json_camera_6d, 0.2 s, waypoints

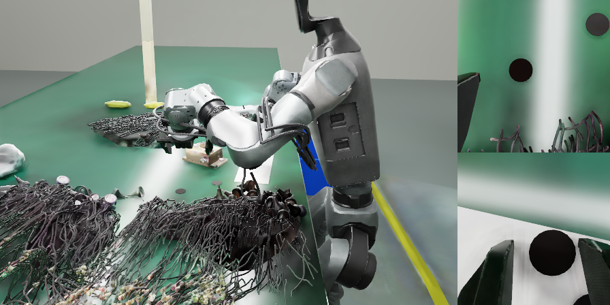R 70 -26 1282, -41 86 30, -5 -35 94, 34. L -90 -2 942, 5 50 86, 100 3 -7, 82. Camera 468, 0 -93 -37
{"right": {"position": [0.070, -0.026, 1.282], "rotation": [-0.912, -0.367, -0.181, -0.045, -0.348, 0.936], "gripper": 0.034}, "left": {"position": [-0.090, -0.002, 0.942], "rotation": [0.063, -0.863, 0.501, 0.997, 0.029, -0.074], "gripper": 0.082}}

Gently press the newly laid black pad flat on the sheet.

{"right": {"position": [0.070, -0.028, 1.286], "rotation": [-0.913, -0.367, -0.177, -0.033, -0.366, 0.930], "gripper": 0.036}, "left": {"position": [-0.090, -0.002, 0.942], "rotation": [0.062, -0.863, 0.502, 0.997, 0.029, -0.074], "gripper": 0.082}}
